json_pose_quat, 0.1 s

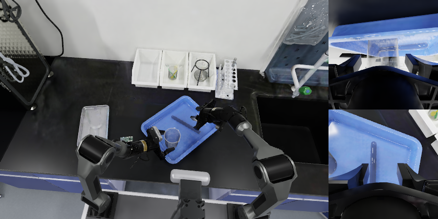R 407 -84 151, 44 50 -75, 86 -48 18, 43. L 293 43 65, 46 -76 -46, 86 51 0, 85. Camera -100 42 975, 53 3 -85, 8 -100 2
{"right": {"position": [0.407, -0.084, 0.151], "rotation": [0.102, -0.791, -0.498, -0.339], "gripper": 0.043}, "left": {"position": [0.293, 0.043, 0.065], "rotation": [0.454, 0.422, 0.742, -0.256], "gripper": 0.085}}

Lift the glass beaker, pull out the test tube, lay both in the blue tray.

{"right": {"position": [0.408, -0.083, 0.154], "rotation": [0.098, -0.789, -0.497, -0.347], "gripper": 0.044}, "left": {"position": [0.270, 0.069, 0.083], "rotation": [0.447, 0.429, 0.740, -0.261], "gripper": 0.086}}
